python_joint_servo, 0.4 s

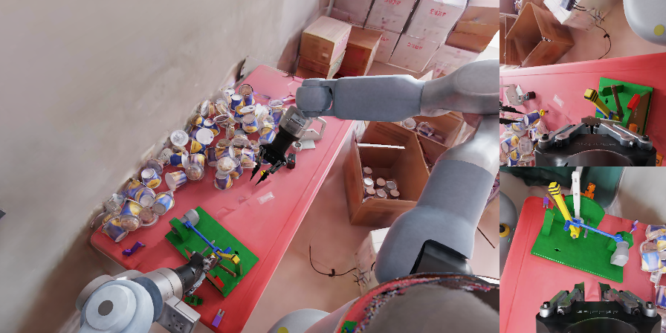R joints -63 -21 15 99 47 24 -53, 409 -342 199, 22 60 -77, 94 6 32, 20. L joints -42 -47 67 -118 -4 -15 45, 348 -82 225, 0 -65 -76, 0 76 -65, 0. Camera 149 61 906, 34 -50 -80, -82 -57 0
right.servo_j([-1.101, -0.359, 0.262, 1.724, 0.818, 0.415, -0.930])
right.gripper.move(0.020)
left.servo_j([-0.735, -0.812, 1.173, -2.063, -0.073, -0.269, 0.792])
left.gripper.move(0.000)

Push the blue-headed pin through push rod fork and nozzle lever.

right.servo_j([-1.102, -0.357, 0.262, 1.726, 0.818, 0.414, -0.927])
right.gripper.move(0.019)
left.servo_j([-0.668, -0.811, 1.212, -2.076, 0.021, -0.252, 0.740])
